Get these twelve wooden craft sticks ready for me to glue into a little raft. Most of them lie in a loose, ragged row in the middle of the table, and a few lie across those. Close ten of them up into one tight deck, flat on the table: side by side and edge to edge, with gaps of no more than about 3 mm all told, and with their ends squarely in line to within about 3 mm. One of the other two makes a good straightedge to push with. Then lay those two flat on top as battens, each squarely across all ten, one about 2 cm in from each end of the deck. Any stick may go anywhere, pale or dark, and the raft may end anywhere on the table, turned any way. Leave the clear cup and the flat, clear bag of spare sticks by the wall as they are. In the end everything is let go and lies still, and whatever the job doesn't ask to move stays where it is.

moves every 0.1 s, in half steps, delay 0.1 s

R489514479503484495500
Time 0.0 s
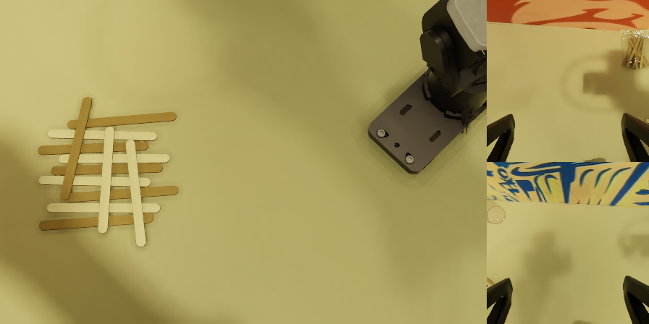C571 R508607393465587534572502569098 L382609273467588534571500570098

R478526461505468493500
R469530446511456490500
R467524442515450492500
R467524442515450492500
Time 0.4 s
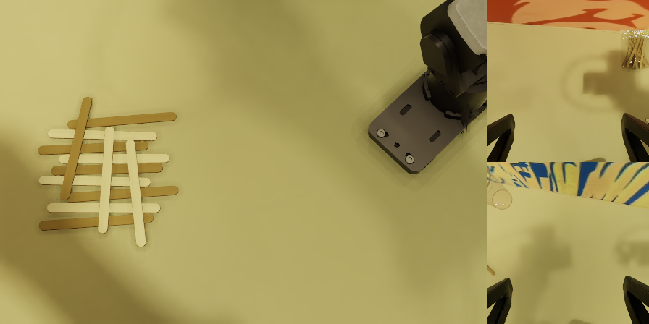C571 R505613386463589528561500579098 L382609273467588534571500570098

R469528444515450492500
R469530444515450492500
R471530444515448492500
R469528446517448491500
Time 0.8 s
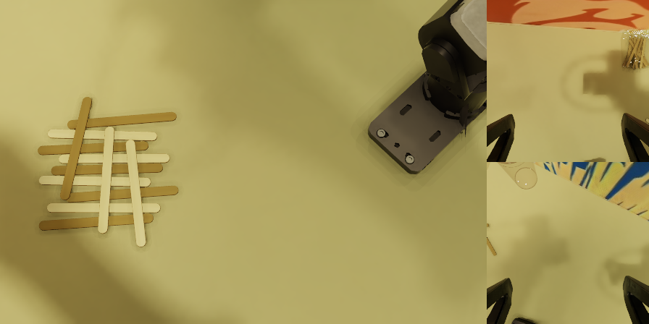C571 R499619376461589521537495593098 L382609273467588534571500570098

R469530446517448491500
R469530446517450489500
R472530448515450490500
R470530448515450492500
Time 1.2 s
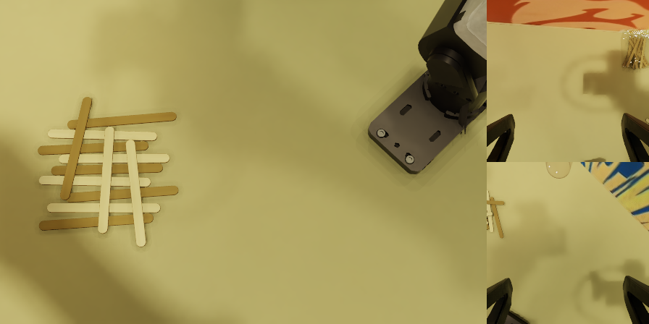C571 R493626365461591514509489599098 L382609273467588534571500570098

R470532448515450492500
R468534448515450492500
R468534448513450490500
R468538448513450490500
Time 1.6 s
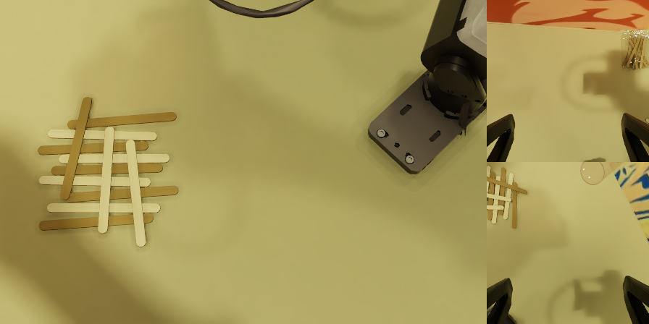C571 R488632355462592508482484597098 L382609273467588534571500570098

R465538447513450490500
R467538446513448490500
R465538447513448490500
R467538446513448490500
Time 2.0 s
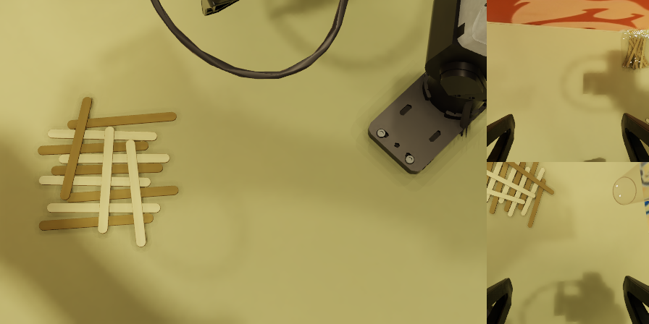C571 R483639346466594503456482588098 L382609273467588534571500570098

R467538446513448492500
R467538446513448492500
R467540446513448490500
R467540446513448490500
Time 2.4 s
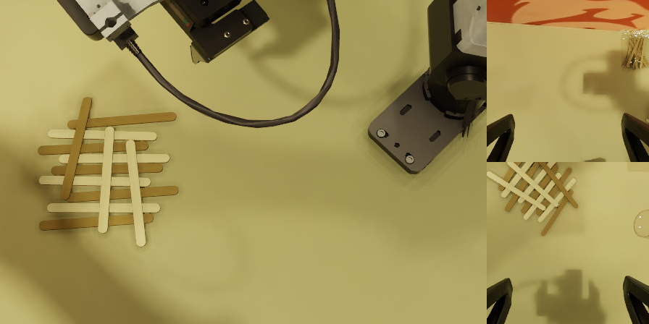C571 R478645336471596498433481572098 L382609273467588534571500570098

R463536445513446492500
R459530446511446494500
R455524444510446496500
R447516443508446501500
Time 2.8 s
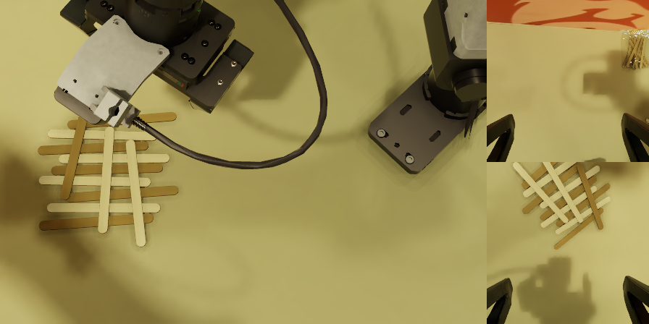C571 R475655327482598497415486551098 L382609273467588534571500570098

R446514440508444501500
R449514443508448501500
R452512449506454501500
R457506458505460503500
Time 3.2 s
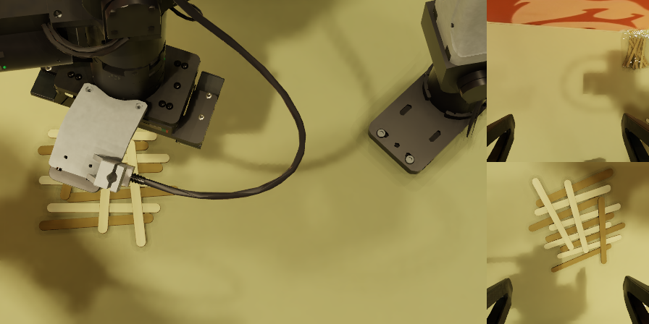C571 R470661318489599496404490527098 L382609273467588534571500570098

R463496471503472506500
R468494475503476506500
R468494475503478506500
R470496474503478506500
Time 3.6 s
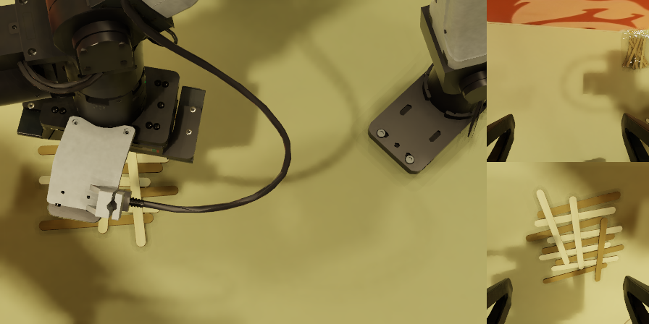C571 R468663314491600496401491514098 L382609273467588534571500570098

R472496476503480504500
R472494478501482506500
R472494478501482506500
R475496480501482504500
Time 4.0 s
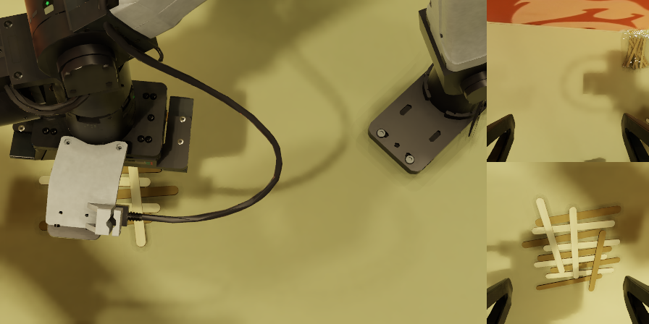C571 R466665312492600497400492506098 L382609273467588534571500570098

R473494480501484504500
R477492483501488506500
R480488487501492506500
R482488491501494506500
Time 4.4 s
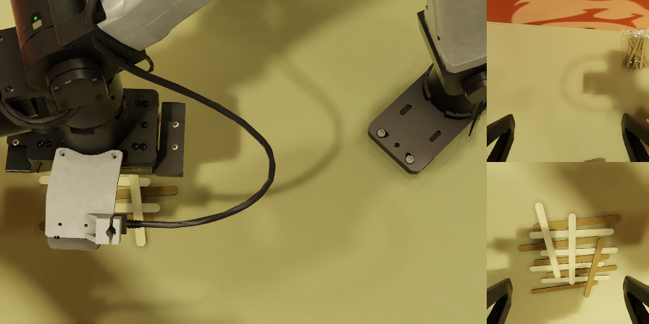C571 R465666310493600497400493501098 L382609273467588534571500570098

R482488491501494506500
R483488493501494506500
R482488491499494506500
R487490494
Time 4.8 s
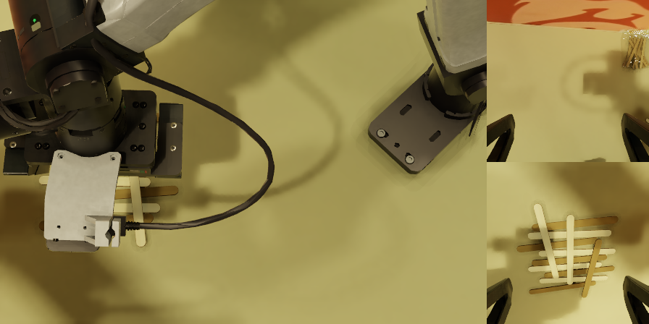C571 R464665310492600497400492500098 L382609273467588534571500570098

R491494495
R495498497
hold
hold
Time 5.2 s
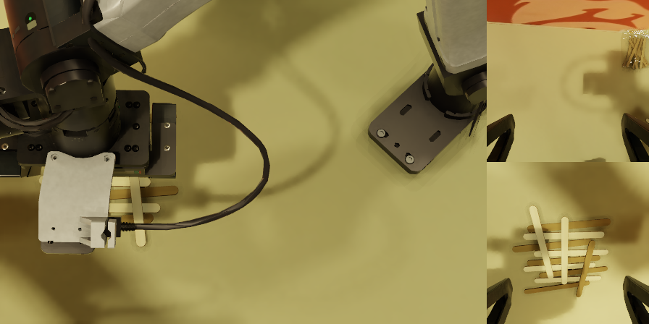C571 R463665309491599496400490498098 L382609273467588534571500570098

hold
R506516499500496500460
R512528498502490500460
R522538499502488498460
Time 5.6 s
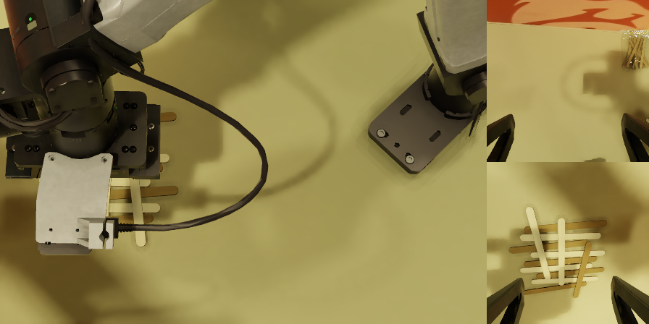C571 R461665309488599496401488497068 L382609273467588534571500570098

R533544503503488493462
R531536505503490493474
R529530506503490495492
R527526506503492495500
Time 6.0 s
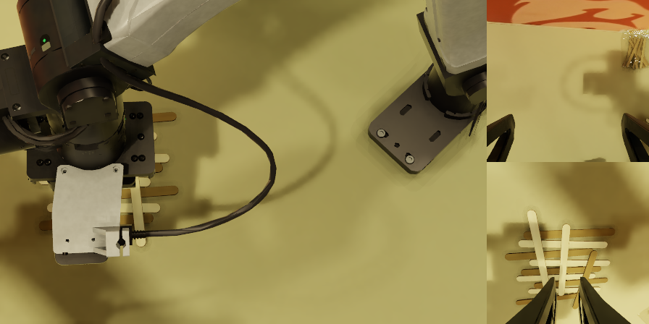C571 R463670308488599496401488491022 L382609273467588534571500570098

R527526506503492495500
R525522506501494496500
R525522506501494496500
R523516507
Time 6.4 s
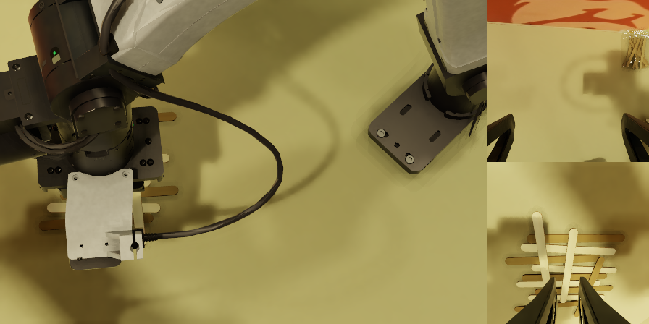C571 R464672308489599496402488487022 L382609273467588534571500570098

R521510507
R519508505
R519508505
R519508505
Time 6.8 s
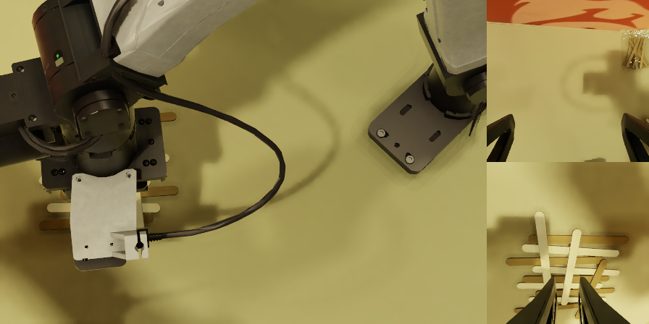C571 R464673308489599496402488486022 L382609273467588534571500570098

R519508507
R515502504
R507496503
R502492502
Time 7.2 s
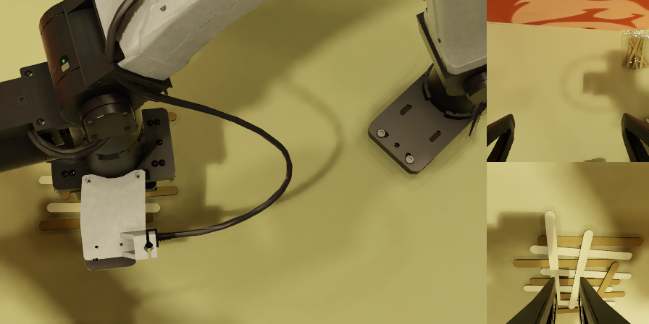C571 R467675309491600497401491486022 L382609273467588534571500570098

R500492500
R500496500
hold
hold
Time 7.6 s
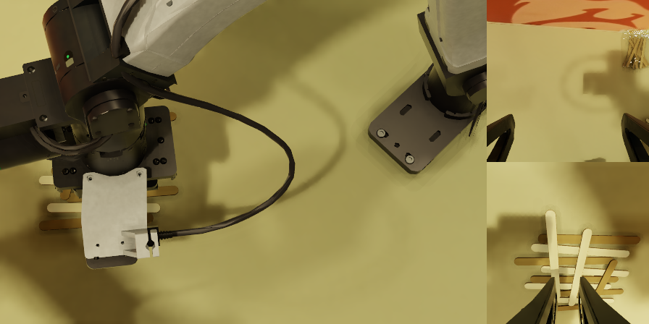C571 R467674309491599496402490486022 L382609273467588534571500570098

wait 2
R504514501501500496500
R506526501503500491500
R508534501504500489500
R508540501504500487500
R508538501504500487500
R509536503504500489500
R509534503504500489500
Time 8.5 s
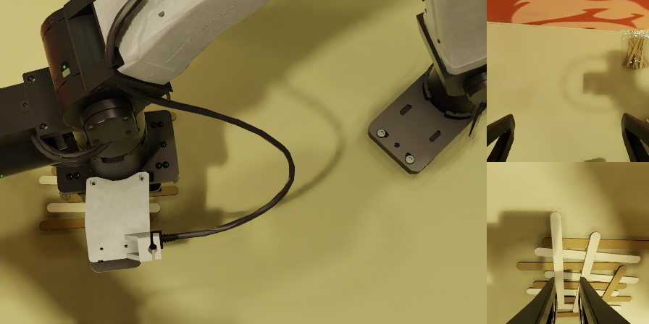C571 R468677309493600497401493485022 L382609273467588534571500570098

R509538503504500487500
R509538503504500487500
R509536503504500489500
R509532503502500490500
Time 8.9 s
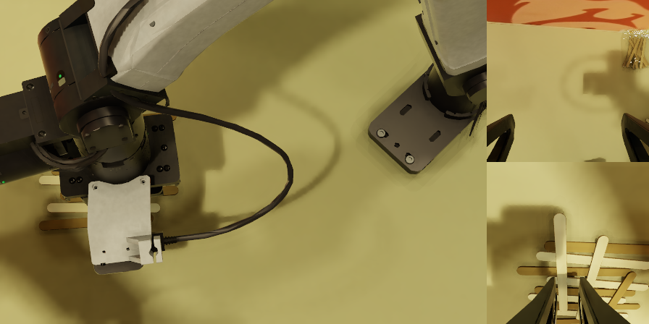C571 R469679309496600498401496485022 L382609273467588534571500570098

R509530503503500491500
R507528503503500491500
R507526503503502491500
R506524501503500491500
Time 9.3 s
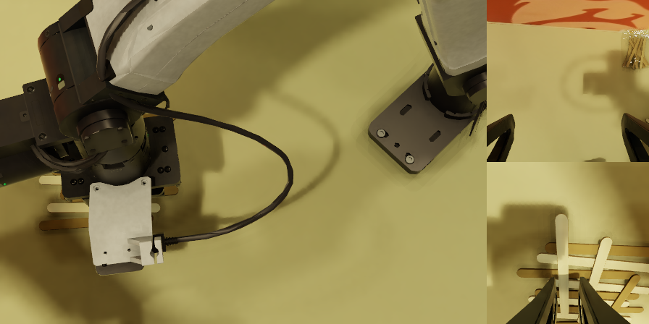C571 R469680309497600498401497485022 L382609273467588534571500570098

R506524501503500491500
R504522501503500493500
R502516502
R500506500
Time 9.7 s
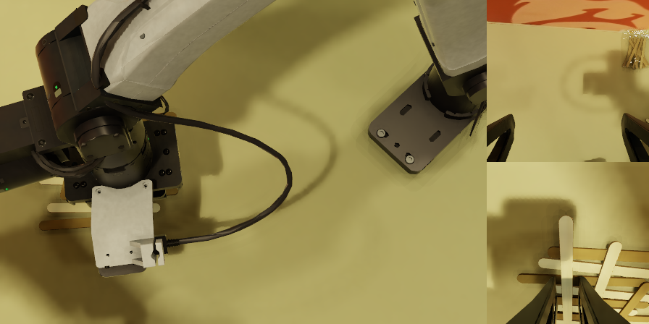C571 R470682309500600499401500485022 L382609273467588534571500570098

hold
hold
R498502500500502500486
R498502500500502500486
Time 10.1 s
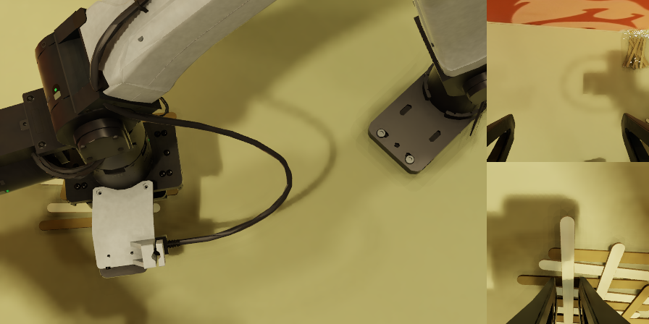C571 R470683309500600499401500485017 L382609273467588534571500570098

R500502500500502500495
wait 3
R489464496496500511500
R479428493492500524500
R510430496492504524500
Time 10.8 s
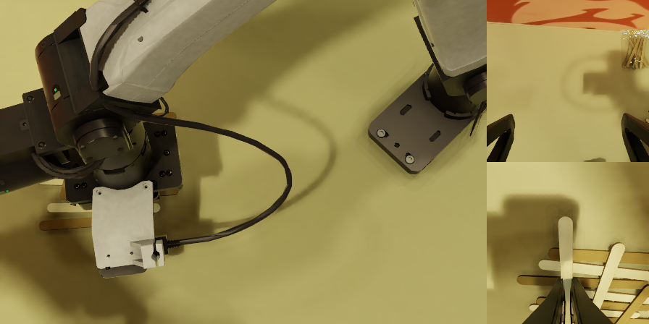C571 R470682309500600499401499485008 L382609273467588534571500570098

R542438499491506522500
R576464504494508511500
R586482507495510505500
R586484507495512505500
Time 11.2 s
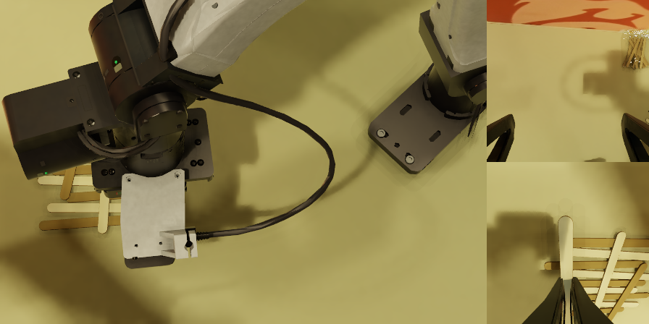C571 R477676309492600497401491487008 L382609273467588534571500570098

R584482505493514507500
R582482506493514509500
R578486506493514509500
R570488505493512507500
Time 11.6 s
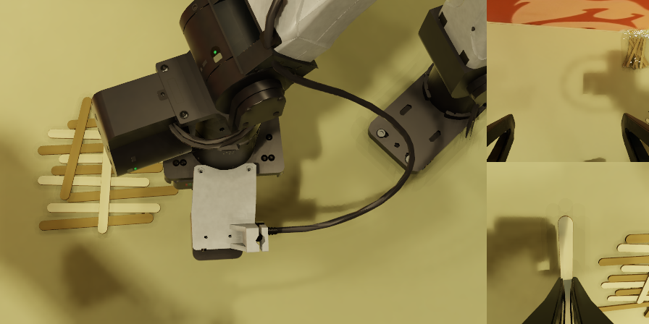C571 R492676310490599495401490492008 L382609273467588534571500570098

R555490504493512507500
R537502504498508498500
R525514506503506491500
R520520509504504489500
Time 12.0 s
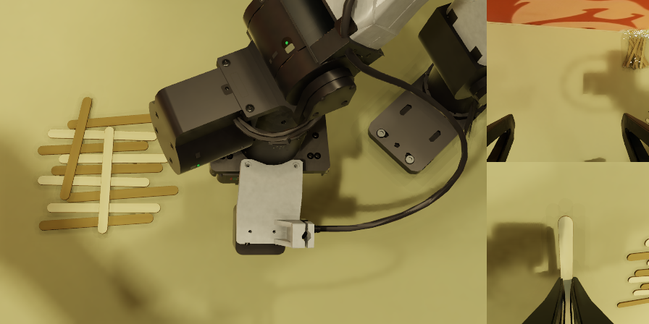C571 R499675311489599494401489496008 L382609273467588534571500570098

R518518509504502489500
R515514508505502491500
R515514508505502491500
R515514508505500491500
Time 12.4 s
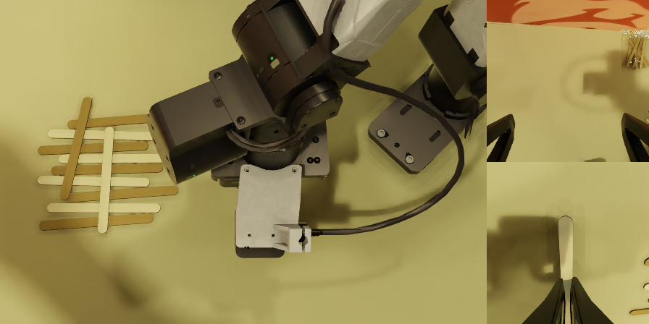C571 R501679311494600497400494497008 L382609273467588534571500570098

R515512506503500493500
R513510506503500493500
R513510506503500493500
R513506506
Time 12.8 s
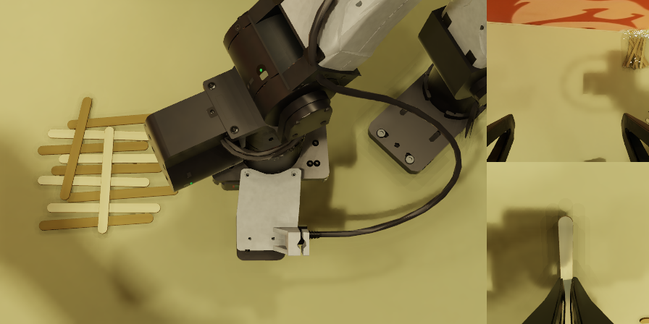C571 R502681312499600499400498497008 L382609273467588534571500570098

R509500505
R509498505
R509498503
R509498505
R509498505
R507498503
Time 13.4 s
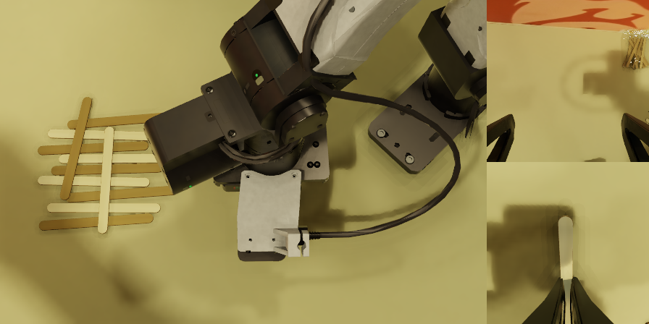C571 R503682312500600500400500497008 L382609273467588534571500570098

R502496502
R500494500
R500496500
hold
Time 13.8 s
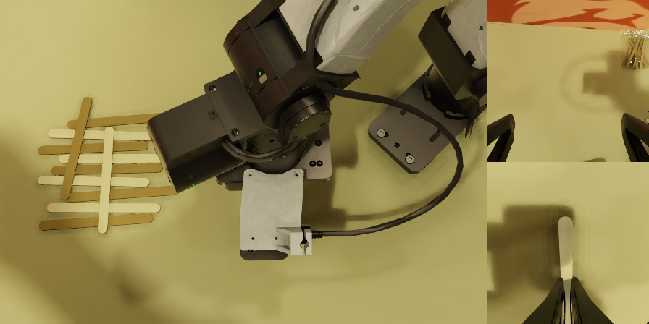C571 R503682312500600499400500497008 L382609273467588534571500570098

hold
R498496500498500500513
R496494499498500502513
R485468492493500517508
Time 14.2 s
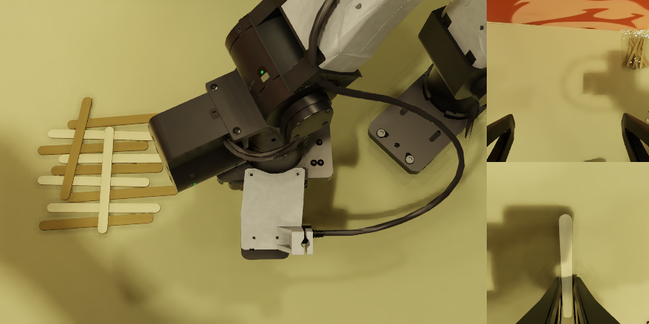C571 R503681312499600499400499497017 L382609273467588534571500570098

R474442488487500530500
R448450490488500524500
R429474497496502511500
R419492498
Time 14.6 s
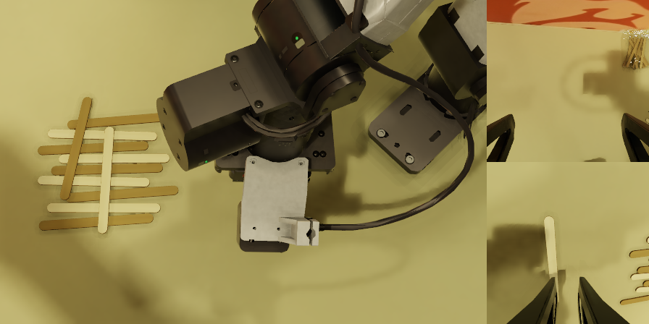C571 R499675311488599494401488498021 L382609273467588534571500570098

R403490499500500502500
R396488498
R398490498501498504500
R398490498
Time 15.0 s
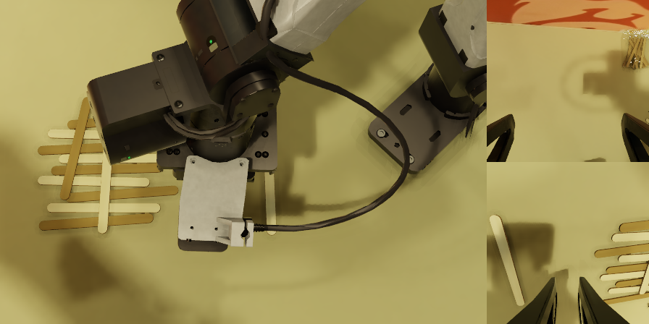C571 R487675312490599496401490501021 L382609273467588534571500570098

R401490499500496502500
R407492502502498502500
R429494501
R440496503
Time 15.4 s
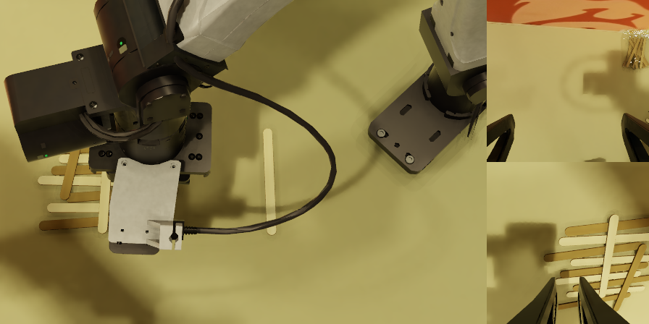C571 R474674311490599496401490501021 L382609273467588534571500570098

R444496505
R442496505
R448498504500498502500
R454498503
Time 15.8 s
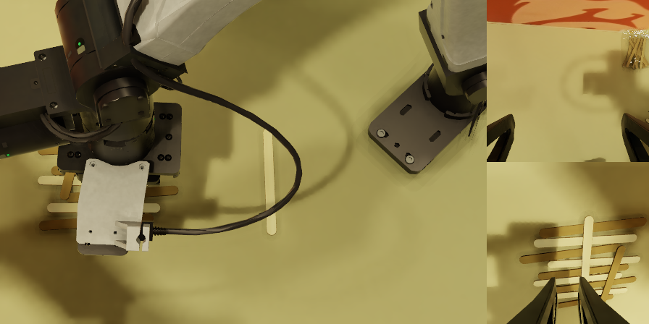C571 R468674311490599497401490500021 L382609273467588534571500570098

R458498504
R458498504
R460498504500500502500
R460500504
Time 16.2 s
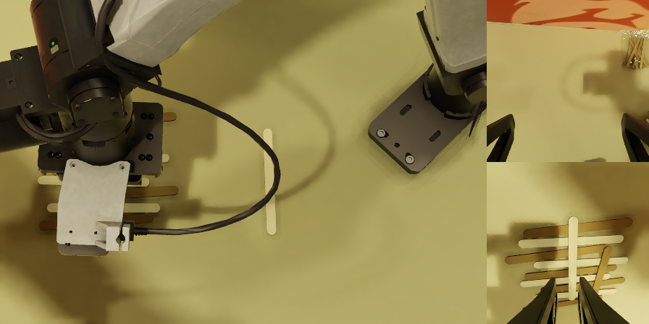C571 R464674311490599497400490500021 L382609273467588534571500570098

R464500506
R471500507
R475500506
R477500506
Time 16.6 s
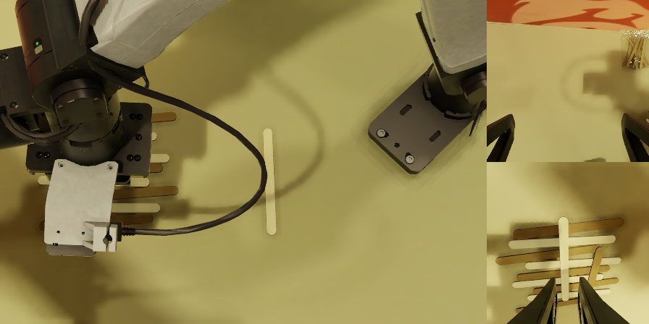C571 R462674311490599497400490501021 L382609273467588534571500570098

R476500504
R479500505
R484500504
R490500502
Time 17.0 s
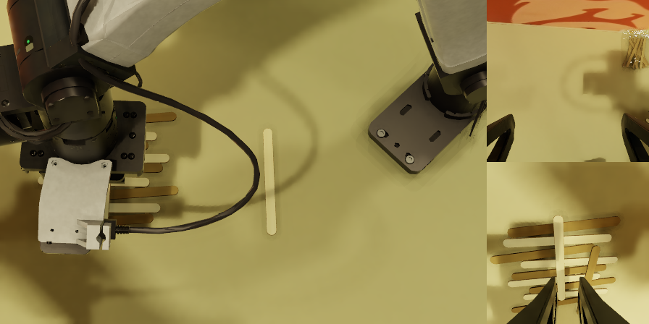C571 R460674312491600497400491501021 L382609273467588534571500570098

R494500499
hold
hold
hold
